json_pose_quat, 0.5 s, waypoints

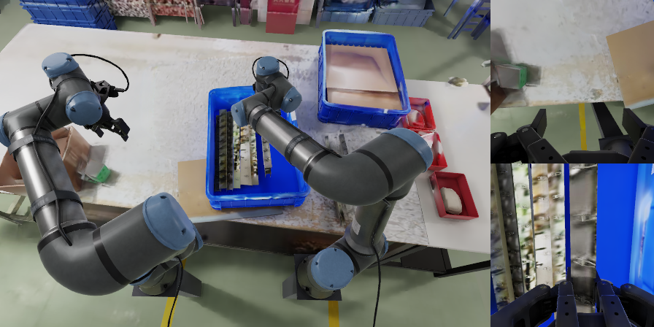R 570 -101 202, 0 0 -100, 6 -100 0, 21. L 398 430 346, 0 0 -100, -17 -99 0, 87. Camera -125 -50 1085, 50 2 -87, 2 -100 -1
{"right": {"position": [0.570, -0.101, 0.202], "rotation": [0.001, 1.000, 0.030, -0.002], "gripper": 0.021}, "left": {"position": [0.398, 0.430, 0.346], "rotation": [0.001, 0.997, -0.083, -0.001], "gripper": 0.087}}

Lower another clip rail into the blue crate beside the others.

{"right": {"position": [0.571, -0.099, 0.111], "rotation": [0.000, 1.000, 0.030, -0.001], "gripper": 0.000}, "left": {"rotation": [0.001, 0.996, -0.084, -0.001]}}
